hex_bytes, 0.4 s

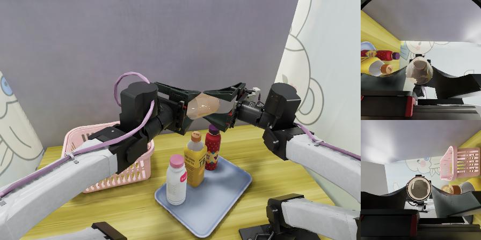R 73 326 511, -85 -7 51, -12 99 -6, 67. L 33 320 496, 47 12 87, 12 -99 7, 70. Camera 635, 0 60 80, 100 0 0

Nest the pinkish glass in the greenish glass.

7FA7F37FD80280380C0007FA7E280581D7F8802A8C
